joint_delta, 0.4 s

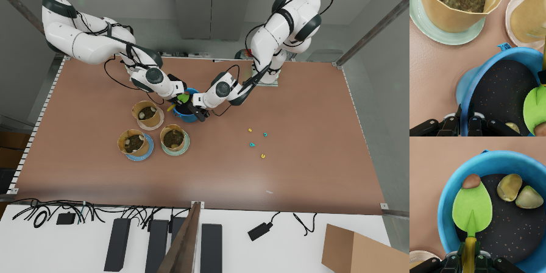R joints -38 47 87 -122 -38 113 -79, 367 -157 192, -24 9 -97, 52 85 -6, 17. L joints -25 28 -23 -105 -17 139 7, 418 -24 166, -14 -38 -92, -63 -68 38, 12. Camera 875 27 1047, -31 0 -95, -3 100 1

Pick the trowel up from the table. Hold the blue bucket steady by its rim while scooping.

R469550512535537488443483 L498502506499508492493488
